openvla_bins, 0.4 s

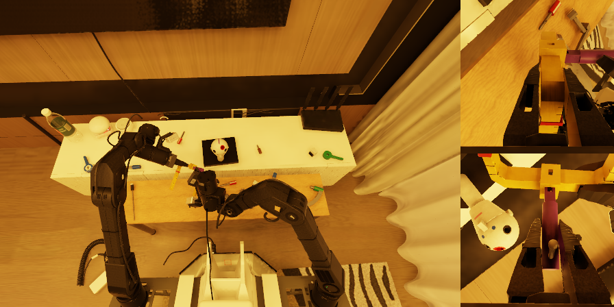R -119 65 867, -33 -52 79, -77 -33 -54, 14. L -182 45 900, 75 32 58, 57 12 -81, 18. Camera 982, 0 -45 -89

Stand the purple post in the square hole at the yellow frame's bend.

128 129 130 135 124 132 0 128 128 128 128 128 128 0
